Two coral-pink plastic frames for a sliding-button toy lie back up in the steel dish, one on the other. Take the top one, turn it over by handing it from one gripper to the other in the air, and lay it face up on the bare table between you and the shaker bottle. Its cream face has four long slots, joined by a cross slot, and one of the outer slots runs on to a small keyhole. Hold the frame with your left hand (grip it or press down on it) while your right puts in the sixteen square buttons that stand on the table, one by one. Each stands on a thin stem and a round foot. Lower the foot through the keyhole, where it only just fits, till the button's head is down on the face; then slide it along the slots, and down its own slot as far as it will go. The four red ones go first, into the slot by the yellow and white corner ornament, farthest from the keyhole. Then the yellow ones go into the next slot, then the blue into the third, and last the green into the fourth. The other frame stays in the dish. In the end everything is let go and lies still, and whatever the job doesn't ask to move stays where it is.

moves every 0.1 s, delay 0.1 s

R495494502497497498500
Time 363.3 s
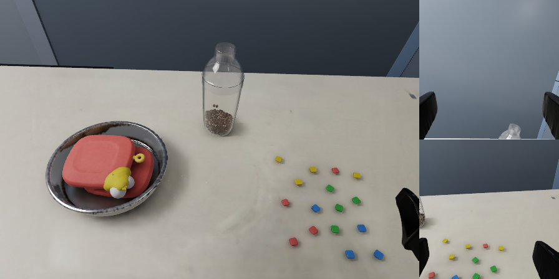C547 R580577300499517599599511499100 L446529313529471591589474463100

R490488504495494496500
R483480509491489493493
R478476513489486490493
R474475517489484489492
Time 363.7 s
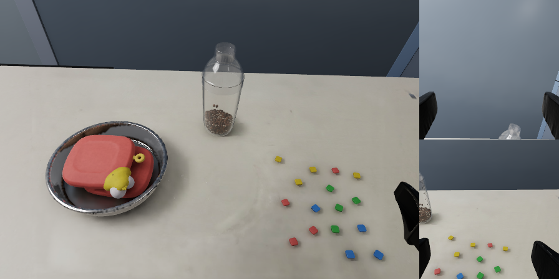C547 R577573301493523597600507506095 L446529313529471591589474463100

R472477520489483489500
R470480523489483489494
R469483524489482488500
R468486526490482488493
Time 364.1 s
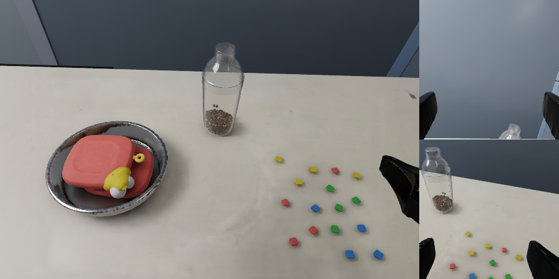C547 R566564309476538589596497527086 L446529313529471591589474463100

R467489526491482487495
R475493519493487492500
R474496518494487493495
R470498521493486492495
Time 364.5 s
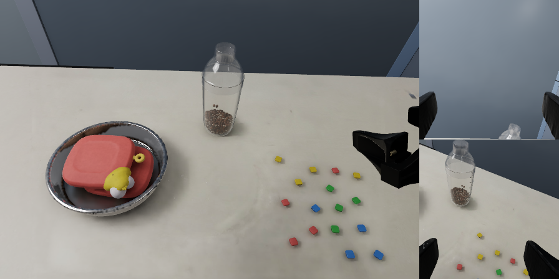C547 R558561315467547582591491541081 L446529313529471591589474463100

R473499518494488493500
R471500519495487493500
R468503520495486492500
R471503518495487493500
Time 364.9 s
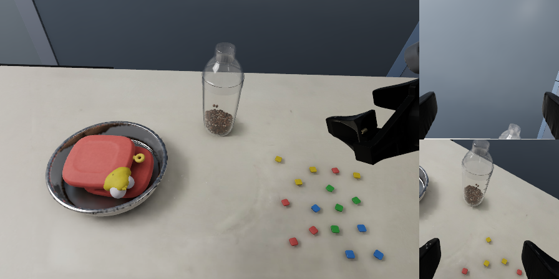C547 R548561323460556572582487556077 L446529313529471591589474463100

R468505518495487493492
R465508519495486493492
R466508517495486493495
R465510516496486494495
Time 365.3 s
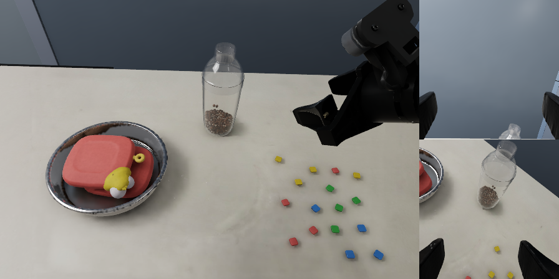C547 R539563328455563563573485567070 L446529313529471591589474463100

R463513515495486494495
R462514515496486494500
R461516514496486494495
R461518513496486494500
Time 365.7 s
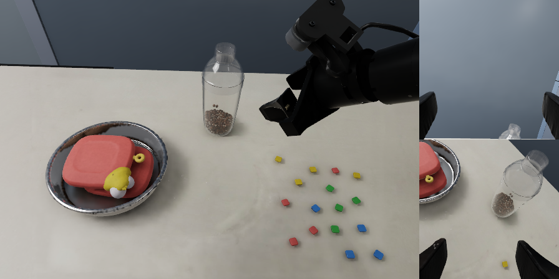C547 R526567334450569552560484579063 L446529313529471591589474463100

R461519512496486494500
R461522509496486494500
R461523508496487495500
R461524507497487495500
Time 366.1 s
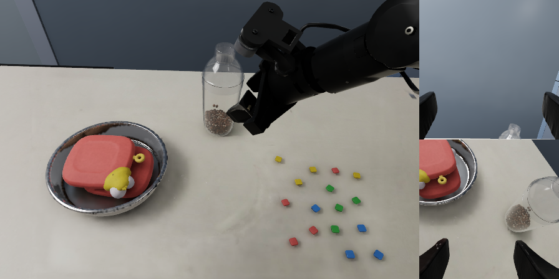C547 R514574338448575541546484587061 L446529313529471591589474463100

R462525505497487495492
R462527503497487496492
R463527502497487496495
R463529501497488496495
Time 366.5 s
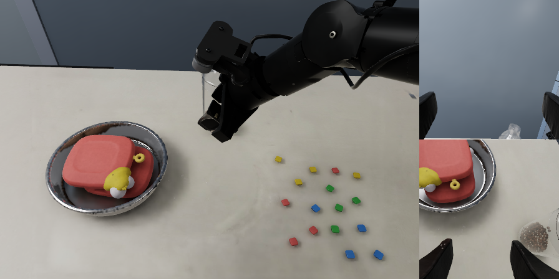C547 R504581340447578533535485593053 L446529313529471591589474463100

R464530500497488496495
R465530499497489496500
R468531498498490497495
R471529497498491497500
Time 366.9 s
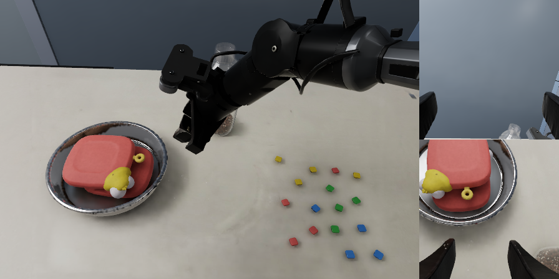C547 R492591341446581524523487596048 L446529313529471591589474463100

R475526497498492498500
R478521499499494499500
R484514499500496499500
R487511499500497500500
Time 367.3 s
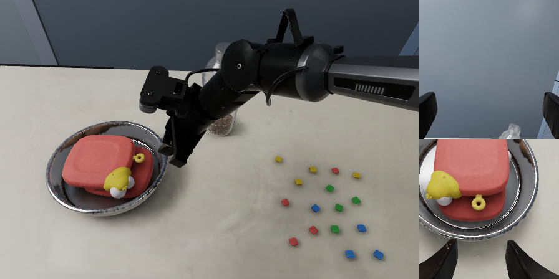C547 R485600340447583517515489598045 L446529313529471591589474463100

R489509501
R490509502501498500500
R490508502
R491507501
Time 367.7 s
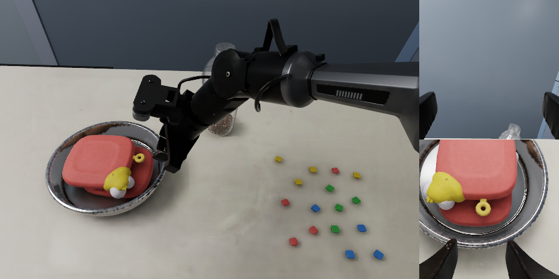C547 R482604339447584515513490599045 L446529313529471591589474463100

R491507501
R492507502501498500500
R492506502
R494503502
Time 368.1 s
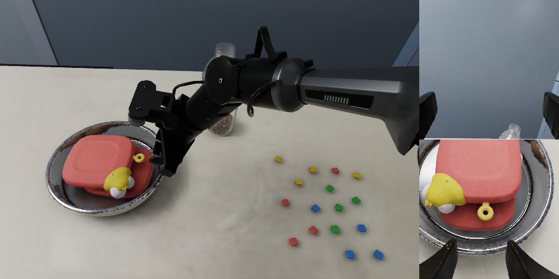C547 R481606340448584515511489599045 L446529313529471591589474463100

R496501501
R496500501
R497500501
R497500500
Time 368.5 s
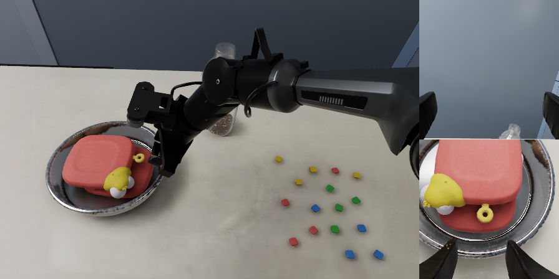C547 R480606340448584515511489599045 L446529313529471591589474463100

hold
hold
hold
hold
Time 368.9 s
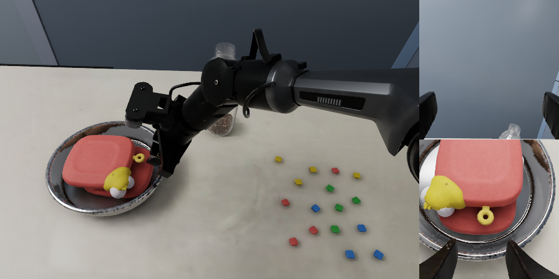C547 R480606340447584515511489599045 L446529313529471591589474463100

hold
R493507503
R485514506
R480520506500501500500
R480523506
R484521505
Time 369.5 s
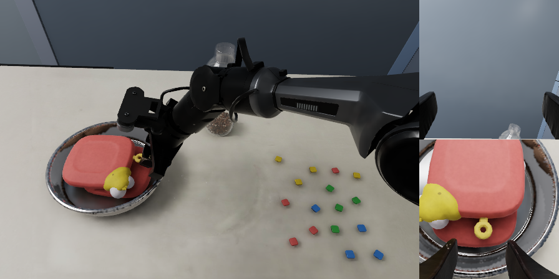C547 R474612341447583515510489599045 L446529313529471591589474463100

R488519506
R494511504
R498505503
R500501502501501500460
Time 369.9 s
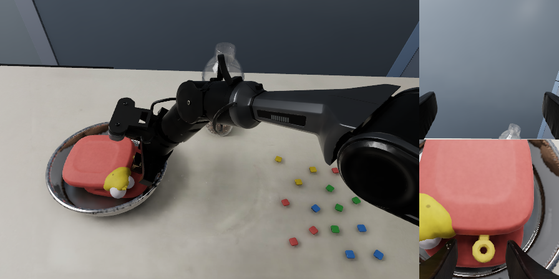C547 R471617342447583515511489599045 L446529313529471591589474463100

R501499502501501500460
R501500501500501500470
R502500500500501499480
R502500500500501499480
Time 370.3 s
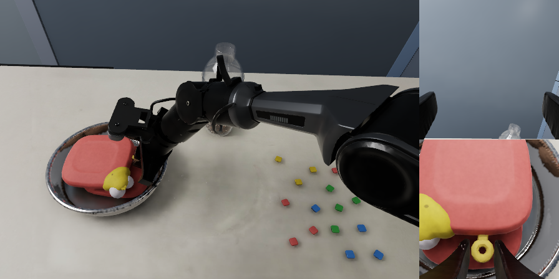C547 R470617343447583515511489599021 L446529313529471591589474463100

R501500500500500499480
R501487500500500500490
R501474500
R502461504500506503490
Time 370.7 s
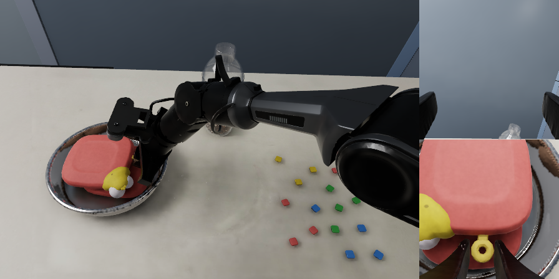C547 R471616342448584515511489599021 L446529313529471591589474463100

R502449508502512507490
R501456509502512507490
R502462510502513509490
R503469509502515510490
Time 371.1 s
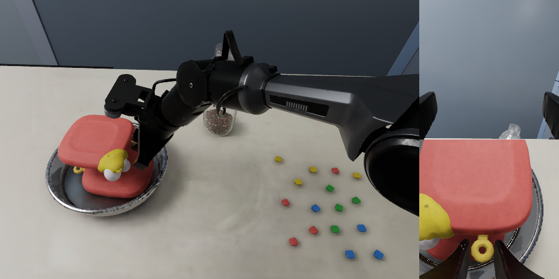C547 R472604345446581522523489597021 L446529313529471591589474463100

R504470509503518513490 L504500500499503496500
R504469510504519515490 L508501500498505493500
R504468509504518517490 L514502501496509487500
R504468508504517518490 L519502501495511483500
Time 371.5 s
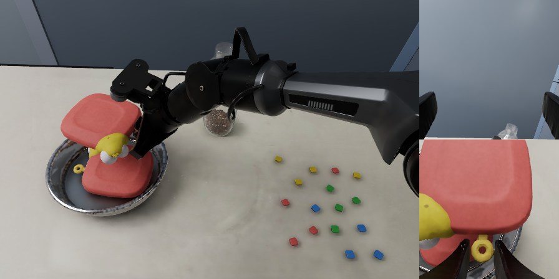C547 R474598347442574535544492590021 L448529313532471590586469460100

R504468506503516518490 L520503501494513480493
R505468505503516519490 L520504501493512480493
R505468502503514520490 L520505501492512479493
R506467501503513521490 L520505500491512480500
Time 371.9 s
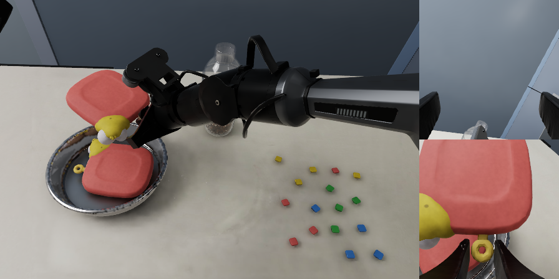C547 R476593348438564546559499581021 L454529313538470588573452452094

R507466499503512522490 L519506500491512480495
R507466497502512523490 L519507499490512480500
R508466494501511524490 L519507499490512480500
R508466492501510524490 L520507498490511481500
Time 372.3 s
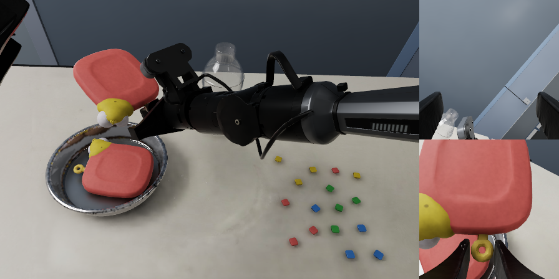C547 R479586346433549556570513570021 L462531312544470585551431449088

R509466489501508524490 L519508498489510481495
R510466487502507524490 L519509498488510481495
R511466485501506525490 L518510498487510481494
R511466484501504525490 L518511497487510481500
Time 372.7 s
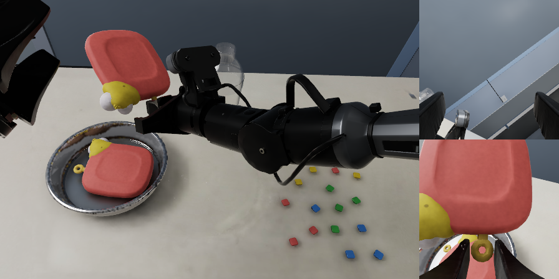C547 R482580343430535562571529564021 L467532311548471583533418453083

R511466481500503525490 L518511496487509482495
R512467479500501525490 L518512495487509482500
R513467477500500525490 L518513495486509483495
R513468475499499525490 L518513495485508483500
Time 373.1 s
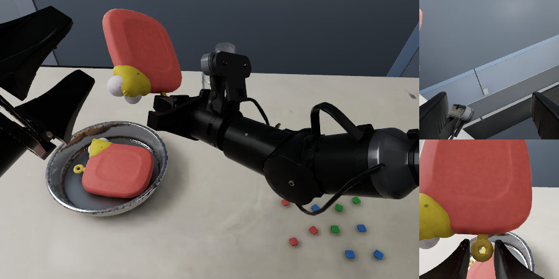C547 R487572336426517565563551559021 L474536309552473581508407464077

R514469474499498525490 L518514494484508483500
R514470473499498524490 L517514494485507484500
R510476480500498517490 L511511496490505488500
R509479482500498514490 L509510496491504490495
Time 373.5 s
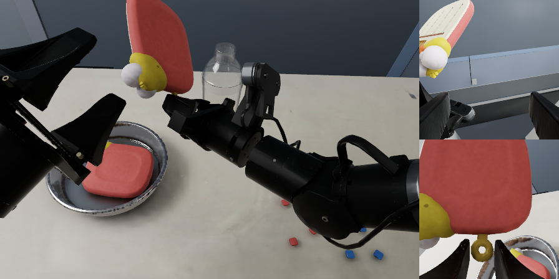C547 R492566329423501564549567557021 L480539307555477580488403480075

R508481484500498513490 L509509496492503492495
R508482484500497513490 L509509496492503492500
R507483485501497511490 L508509497493502493500
R505484489502498508490 L505506498495502495500
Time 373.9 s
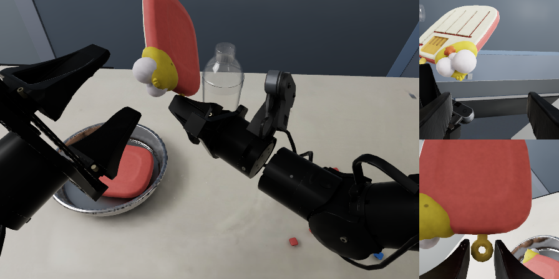C547 R494564325423495563540573555021 L482541306556479580480403488071

R505486491502498507490 L504506499496501496500
R505487491502499507490 L504506499496501497500
R505487491501498507490 L505506499496501497500
R505487491501498506490 L505506499496501497500
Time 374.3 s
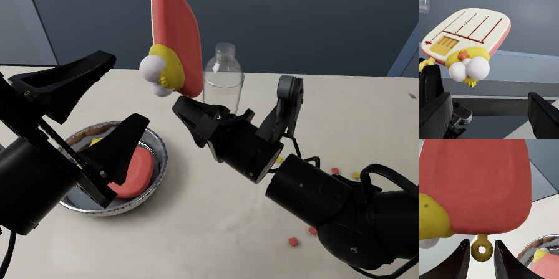C547 R495562322422490562534577555021 L484543305556480580475403493071

R506487491501498507490 L505506499496501496500
R504489493502499505490 L504504499497501497500
R503490496503500503490 L502502500
R502490498503500502490 L501502500
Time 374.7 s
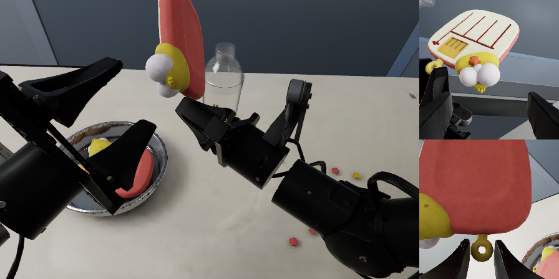C547 R496561320422488561530579554021 L485544305557481580472404497071

R502491498503500502490 L501502500
R502492498503500502490 L501502500
R502492498503500502490
R502493499
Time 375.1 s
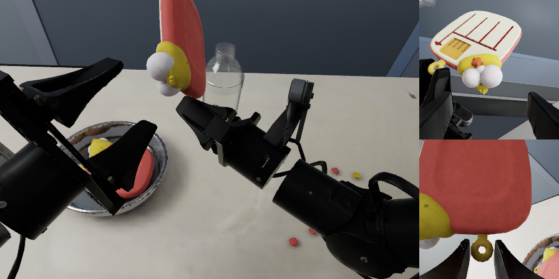C547 R496560320422486561529579555021 L485544305557481580472404497071

R501495499
R501498500
hold
hold
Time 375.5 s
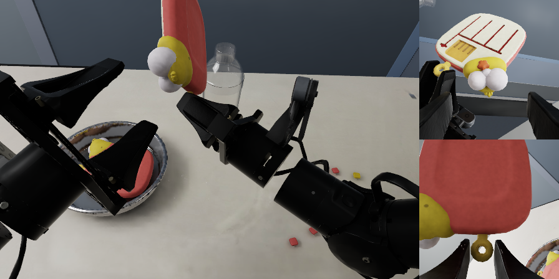C547 R496559320422485560528578556021 L486544305557481580472404497071

hold
L508499509500500499500
L514499516500499498500
L514496516
L513492514
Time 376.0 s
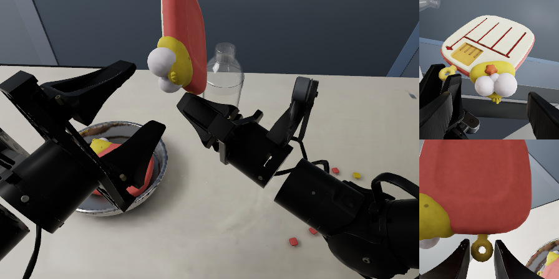C547 R496559320422485560528578556021 L489546308556483581472404499071

L511491514
L511491513
L509493509
L508494508
